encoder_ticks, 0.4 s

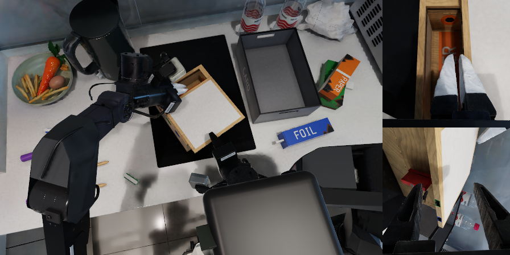R joints 62 114 -24 -74 -54 -86, 291 -59 129, 90 15 -42, 40 14 91, 47. L joints -30 127 -103 10 -24 35, 466 -11 120, 26 -72 -65, -94 -34 0, 0. Camera 162 40 743, 29 -7 -96, -24 -97 0
2758,3341,1773,1203,1433,1072,47,1712,3498,879,2165,1772,2441,0

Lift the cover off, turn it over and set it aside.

2758,3341,1773,1203,1433,1072,46,1753,3407,868,2278,1743,2462,0
